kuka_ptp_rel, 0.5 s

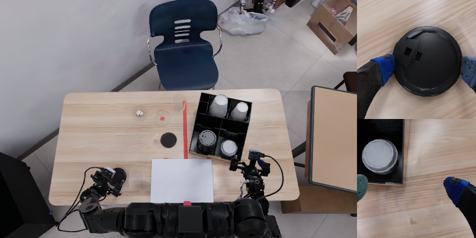R joints -26 31 6 107 32 -14 -35, 262 -267 135, 69 -11 -72, -16 -99 0, 94. L joints -6 -54 58 36 -38 -31 -32, 207 347 20, 57 -34 -75, -52 -86 0, 75. Camera -20 46 1293, 38 0 -92, -1 -100 0

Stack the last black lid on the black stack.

R: GRIP(94.4)
L: PTP_REL {A1 4.20, A2 -8.65, A3 -2.23, A4 17.34, A5 -6.96, A6 4.87, A7 8.43}
L: GRIP(62.5)
